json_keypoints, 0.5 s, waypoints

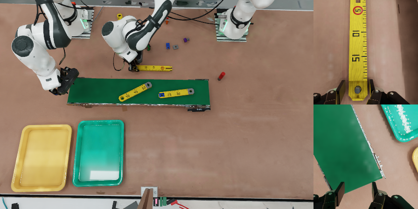R 489 -420 163, 0 1 -100, 90 -43 -1, 53. L 283 -95 16, 0 31 -95, 100 -1 0, 47. Camera 865 19 1036, -32 1 -95, -1 100 1
{"right": {"points": [490.1, -420.3, 282.6, 456.6, -404.2, 162.9, 522.3, -435.2, 162.4]}, "left": {"points": [282.8, -132.0, 130.2, 316.7, -95.8, 15.9, 249.8, -94.9, 16.0]}}

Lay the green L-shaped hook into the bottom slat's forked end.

{"right": {"points": [490.0, -420.3, 282.7, 456.5, -404.1, 163.0, 522.3, -435.2, 162.5]}, "left": {"points": [283.8, -143.8, 167.3, 314.8, -107.9, 52.5, 250.5, -105.8, 53.8]}}
